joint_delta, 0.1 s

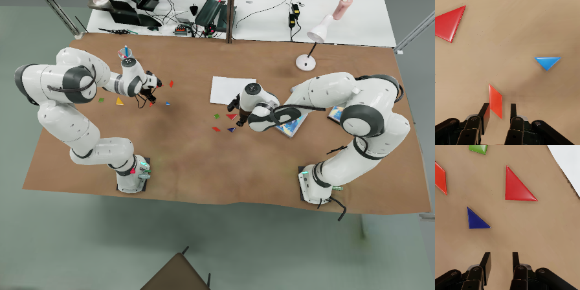R joints 31 15 24 -134 -11 147 9, 290 -104 78, -1 1 -100, 82 -58 -1, 30. L joints 7 9 -13 -150 9 158 26, 431 485 45, 0 0 -100, -63 -77 0, 31. Camera -209 18 1172, 31 2 -95, 6 -100 0

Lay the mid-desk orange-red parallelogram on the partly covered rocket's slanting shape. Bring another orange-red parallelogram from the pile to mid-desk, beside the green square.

R565589488622450453588501 L505510507506504505503499
